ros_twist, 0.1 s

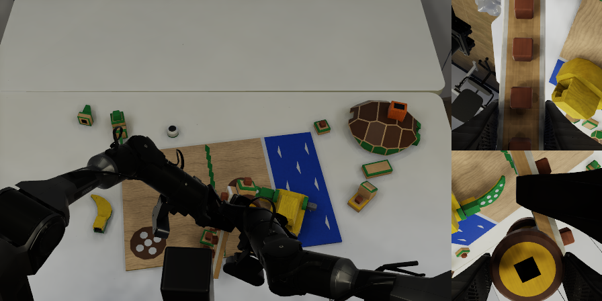R 251 -45 209, 75 25 -61, 14 85 51, 51. L 257 -6 152, -18 -75 -64, 85 20 -48, 31. Camera -239 -34 1082, 58 3 -82, 6 -100 0

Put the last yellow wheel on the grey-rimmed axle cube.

right_twist: {linear: {x: -0.013, y: 0.013, z: -0.005}, angular: {x: 0.13, y: 0.22, z: 0.27}}
right_gripper: {position: 0.011}
left_twist: {linear: {x: 0.000, y: 0.000, z: 0.000}, angular: {x: 0.00, y: 0.00, z: 0.00}}
left_gripper: {position: 0.000}
